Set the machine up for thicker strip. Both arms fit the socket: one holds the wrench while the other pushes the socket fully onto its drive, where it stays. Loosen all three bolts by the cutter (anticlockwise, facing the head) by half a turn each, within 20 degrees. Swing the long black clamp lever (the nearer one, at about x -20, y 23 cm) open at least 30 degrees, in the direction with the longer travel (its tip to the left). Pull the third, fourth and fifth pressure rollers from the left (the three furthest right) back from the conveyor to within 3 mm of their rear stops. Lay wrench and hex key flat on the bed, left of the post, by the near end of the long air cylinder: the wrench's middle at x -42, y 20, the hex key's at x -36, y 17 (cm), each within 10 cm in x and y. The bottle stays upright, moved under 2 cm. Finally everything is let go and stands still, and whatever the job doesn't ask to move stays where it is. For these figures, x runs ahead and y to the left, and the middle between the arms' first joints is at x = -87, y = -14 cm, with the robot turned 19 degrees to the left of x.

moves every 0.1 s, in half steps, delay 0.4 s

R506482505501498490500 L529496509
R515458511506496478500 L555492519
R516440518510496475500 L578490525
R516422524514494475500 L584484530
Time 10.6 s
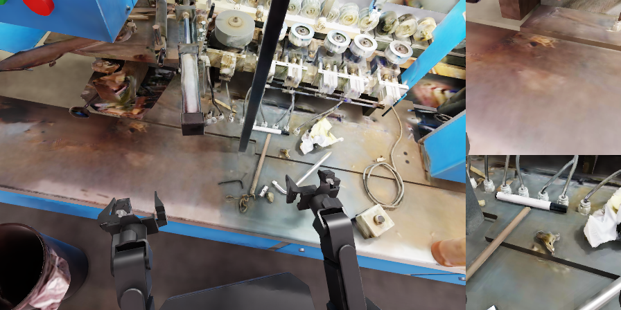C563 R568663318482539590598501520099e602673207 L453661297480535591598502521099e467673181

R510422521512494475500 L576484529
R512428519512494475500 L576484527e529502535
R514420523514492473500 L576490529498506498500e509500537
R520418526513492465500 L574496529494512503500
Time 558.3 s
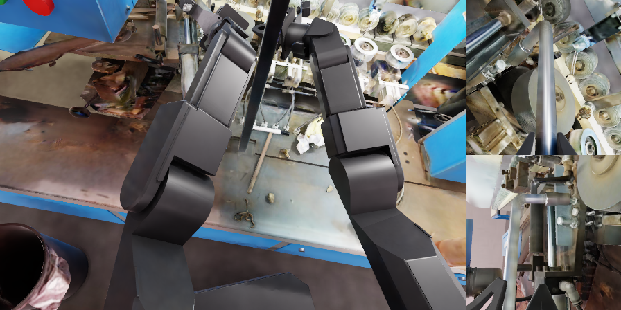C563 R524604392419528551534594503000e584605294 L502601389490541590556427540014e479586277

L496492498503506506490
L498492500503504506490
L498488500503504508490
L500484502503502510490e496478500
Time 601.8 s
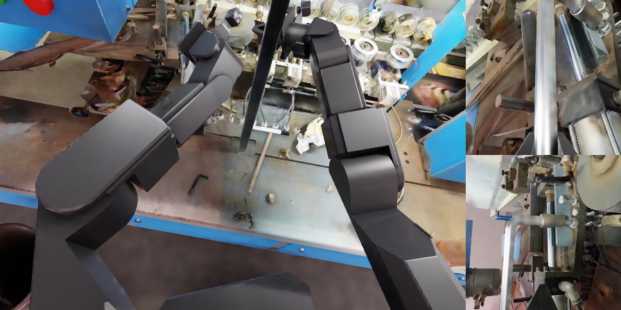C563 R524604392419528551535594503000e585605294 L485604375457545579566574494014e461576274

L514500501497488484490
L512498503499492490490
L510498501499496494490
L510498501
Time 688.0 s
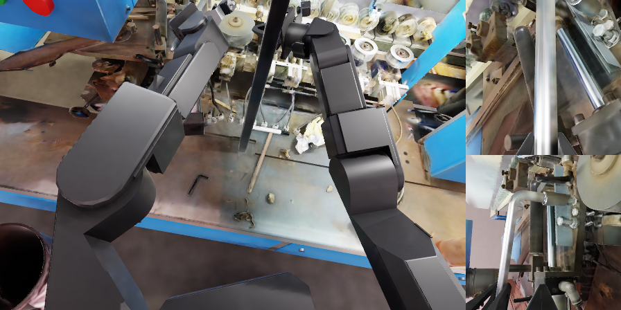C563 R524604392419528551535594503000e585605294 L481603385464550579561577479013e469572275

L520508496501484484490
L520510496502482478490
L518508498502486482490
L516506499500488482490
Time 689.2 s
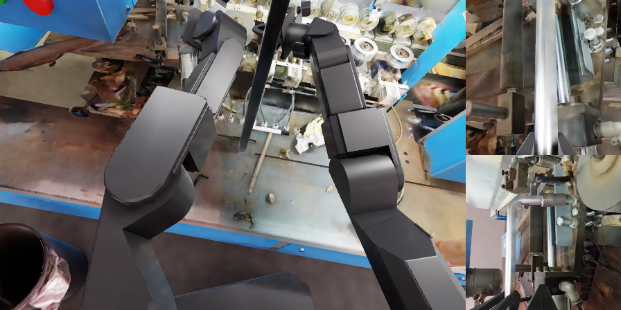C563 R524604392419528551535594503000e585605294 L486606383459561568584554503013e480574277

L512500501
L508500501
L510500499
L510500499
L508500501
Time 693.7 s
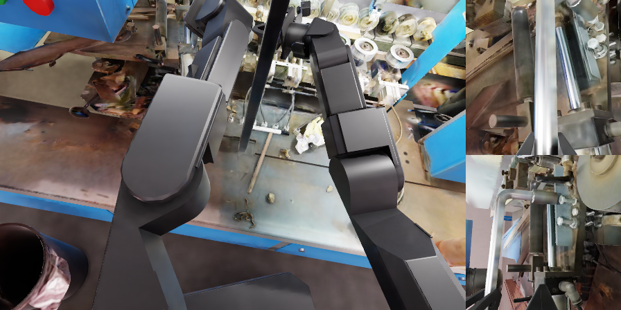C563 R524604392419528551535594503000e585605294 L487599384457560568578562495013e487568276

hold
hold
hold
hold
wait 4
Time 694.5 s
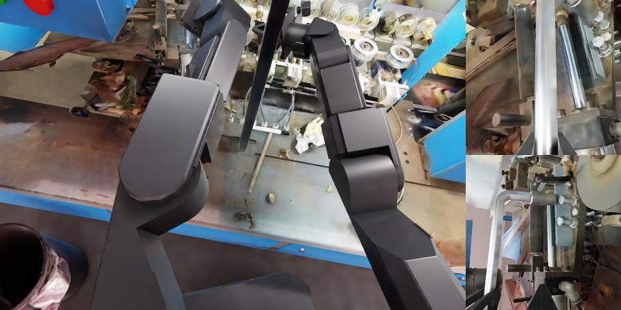C563 R524604392419528551535594503000e585605294 L486599384457560568578562495013e486568276

R526498484507496493500 L495484490500504500490
R551496466515492485500 L490468477500506500490
R559496469522496484500 L488462481502510500490
R573502472522498482500 L493464467502510500490
R562496461522492480500 L507468448502512500490
R549492464520494482500 L516474451502516500490
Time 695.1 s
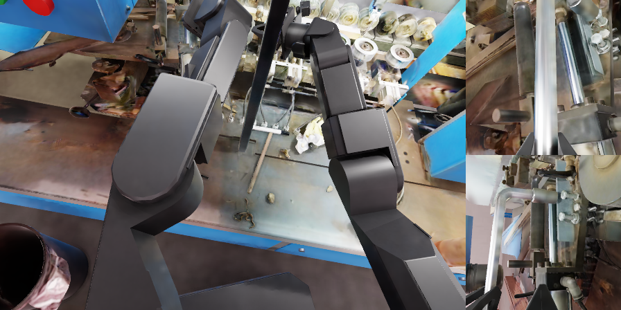C563 R524603390418529549536593506000e586606294 L486598382457561567578562495013e482568276

R553496467520496484500 L509480445502514502490
R548502462520494482500 L508486434500512502490
R550506460518494482500 L508486428502514502490
R548508460518494482514 L505488426502512502490
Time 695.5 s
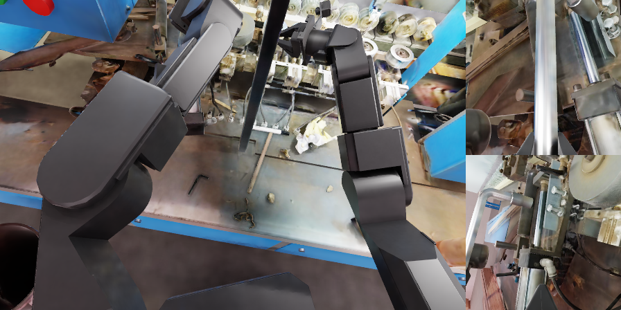C563 R536602384419531550545587519000e597615290 L483593375459560569578562492013e464567273

R542506458520494480506 L505490424500512502490
R538510455520494480505 L507488426500514502490
R532512453520494482500 L505488426502514500490e447472465
R531516451518494482505e537532467 L503484426502514500490e447464461
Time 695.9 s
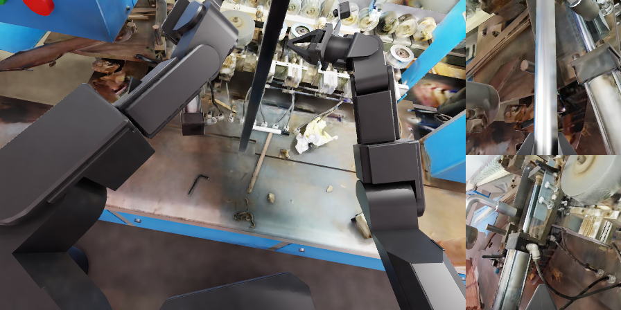C563 R546601377420533551553579531000e606619286 L482591362462560570576564488013e450567269

R525516450518492480500 L501482424500516504490
R521512450518492484506 L503488426502518500490
R527512450520494482500 L503494422500520498490
R527514448520494482500 L503492424500518498490e454468452
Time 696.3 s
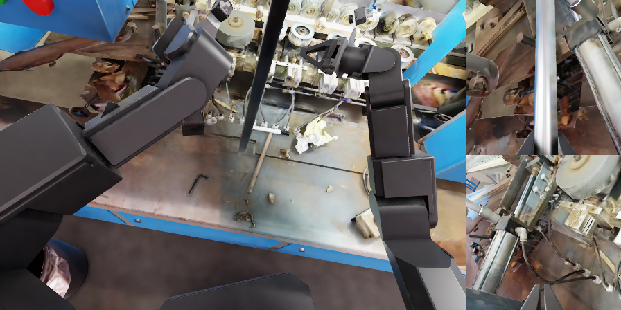C563 R552602370422536552560567543003e615623281 L481590348466560573575564482013e439566263

R521518446518494482500 L503488424500520496490e456460448
R521516446520494482500 L501482424504522502490
R519514447520494482500 L501492424500520498490
R519516441520494480507 L505508426502522496490
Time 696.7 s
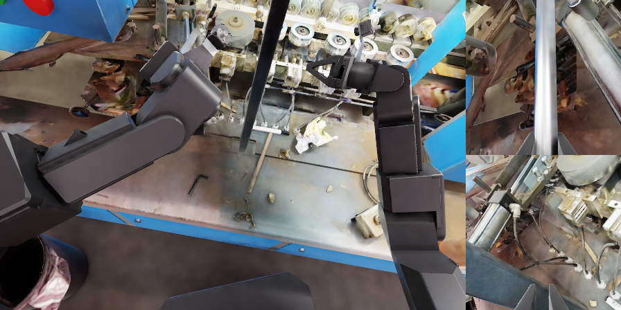C563 R556604361424538552564554555008e622627276 L480589334473560576572565474013e429563255

R518514435524492478508 L513508427509524493490e458498450
R514510451517494485505 L509508447507516493490e473490463
R504506454515494485505 L509532463509512495490
R493500449520492482500 L520552478517514487490
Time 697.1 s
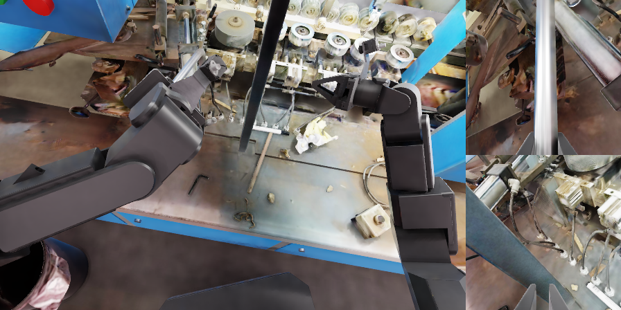C563 R559607351426541553567539563009e629630269 L480589320482559579567566466013e420558246

R494502455516494483500 L514552479509510491490
R483500462513494487505 L513570485503506490490
R469498463515494485505 L520562500517506485490
R463498461513492485500 L522560500515506485490
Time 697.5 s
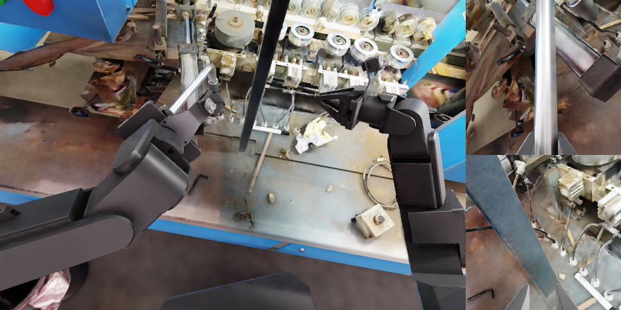C563 R561608342428542555567523570018e635631264 L482590311495550586566566465013e415559240

R447490463513492487506 L515552493501504494490
R436480470515494487505 L508522497
R424468469515490489500 L508490503
R422456469517490489505 L510486505
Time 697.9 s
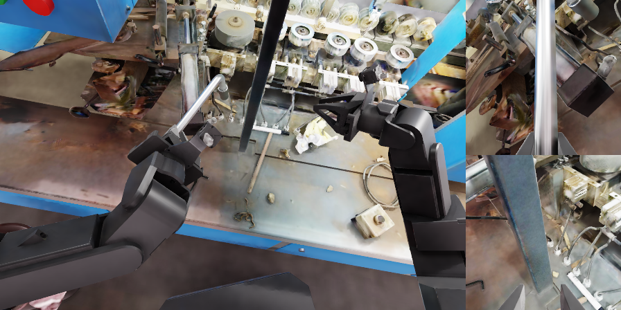C563 R558606336430543557567509574023e636631263 L485601310502540591570565469013e414569242

R426460473517492489505 L510486505
R424462471517490489500 L508488503
R422464471515490489506 L506492503
R424464473515492489506 L504496502
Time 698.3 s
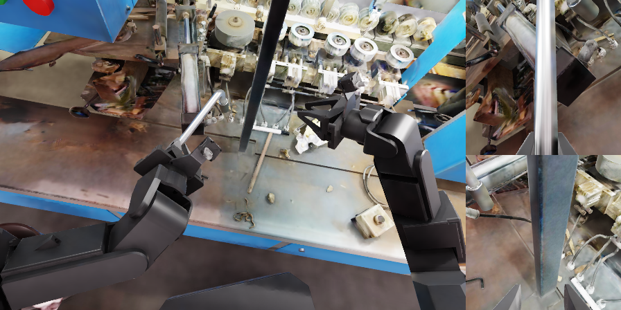C563 R548605331433545559565497576028e631630267 L485608309503543590570564468013e414574243

R426464473515492491500
R452474478510492495500e483466529
R461484490508494497500e492466523
R468492501509498493500
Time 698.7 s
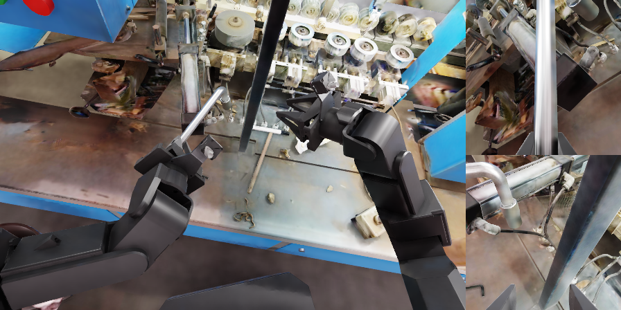C563 R535600328435545561562485577035e623628275 L486607309504541591570563468013e414574243

R465492505507498495500
R472494503
R479500512
R486504519e497482510
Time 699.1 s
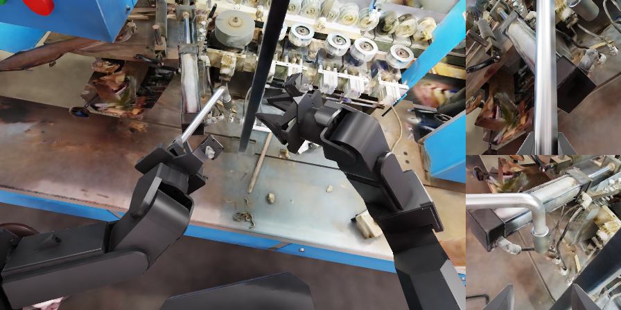C563 R525597325434545561558478579037e617624280 L486606309504541591570563468013e414574243

R486504519e499480510
R491502515
R493502515
R492506517
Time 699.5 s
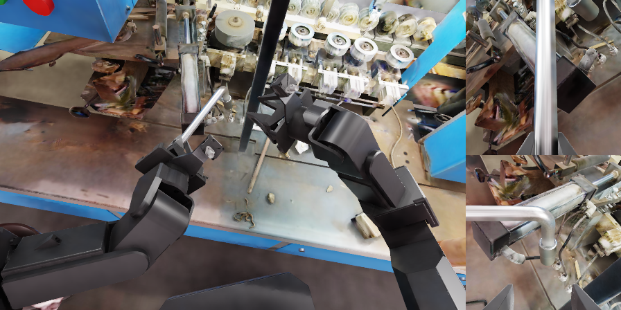C563 R520597325434544560556477579037e614622282 L486606309505541591570563468013e414574243

R488504517
R491500511
R493496507
R499494506
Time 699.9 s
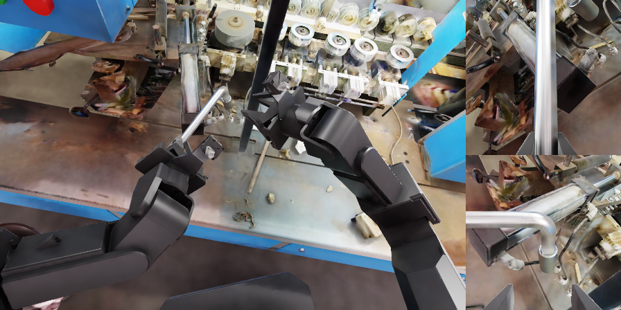C563 R518598327434544561557476579037e613621283 L486606309505541591570563468013e414574243

R499494506
R499494506
R499494506
R497496506
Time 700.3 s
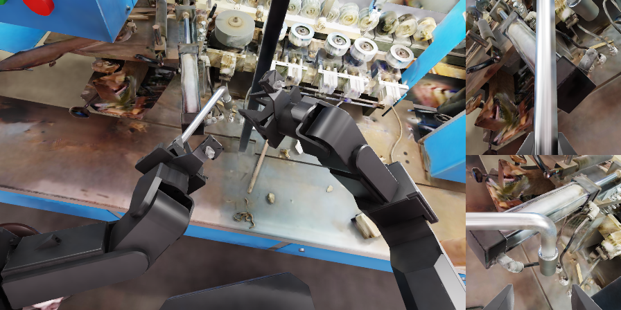C563 R517599328434545560557477579037e613621284 L486606309505541591570563468013e414574243

hold
hold
hold
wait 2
R487506513500500498500
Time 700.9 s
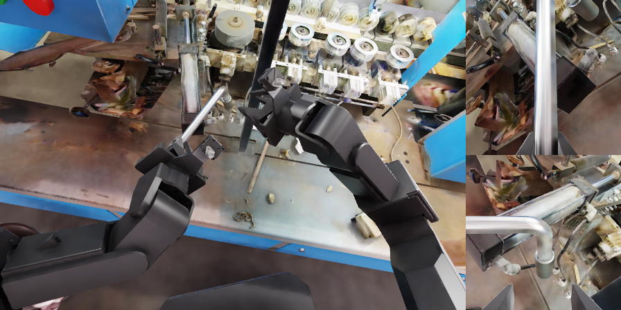C563 R517598329434545561557476579037e612620284 L486606309505541591570563468013e414574243

R471514528
R463520535498500496500
R469522531
R484514523
R488512519
R488512517
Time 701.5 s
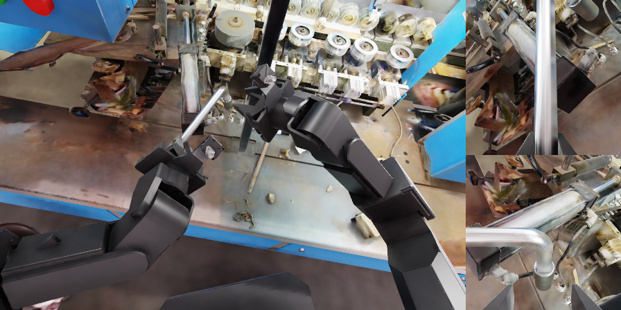C563 R513599332434544561556475579037e610619285 L486606309505541591570563468013e414574243

R487512515
R493508509
R495506508
R493504507
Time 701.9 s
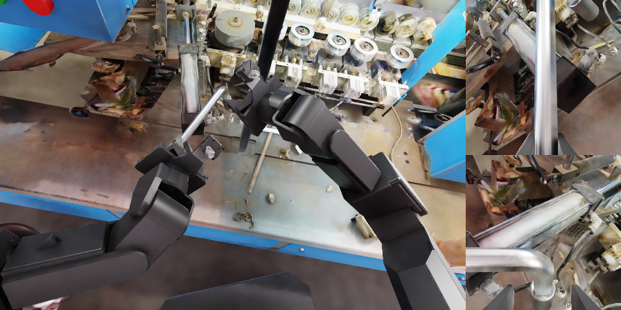C563 R509602336435545561556474579037e606619287 L486606309505541591570563468013e414574243

R489508509
R489508511
R491508509
R497506506
